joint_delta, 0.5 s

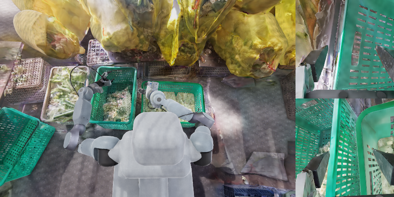R joints -30 69 -25 113 105 -20 75, 473 71 361, 53 35 -77, 2 -92 -39, 66. L joints 48 -42 -14 -73 19 -26 29, 630 326 320, 75 -51 -43, -56 -14 -82, 71. Camera -29 28 1497, 35 0 -94, -1 -100 -1

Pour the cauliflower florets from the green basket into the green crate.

R553585437407481563542499 L405473545603577432498499
